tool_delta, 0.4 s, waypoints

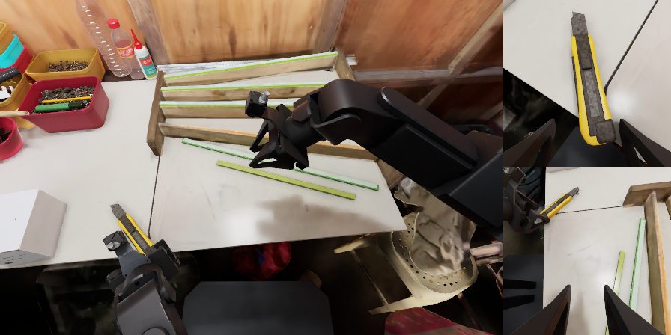R 10 350 239, -70 72 0, 2 2 100, 34. L -230 519 89, -43 72 55, 79 1 61, 65. Base. Camera 535, 0 85 52, 100 0 0

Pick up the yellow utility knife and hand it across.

R514498495501501498502 L499499503500501501501 B500500500
